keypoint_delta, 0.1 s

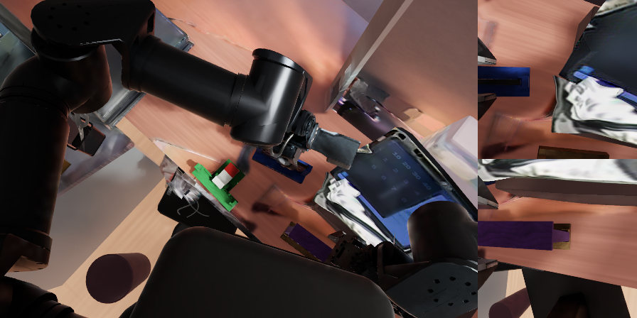R 174 701 -47, -14 98 11, -59 0 -81, 54. L 123 736 158, 24 96 -11, -46 1 -89, 31. Camera 853, 0 98 20, 100 0 0

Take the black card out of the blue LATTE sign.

R500500500497500496503500503 L494528500497500496501500503
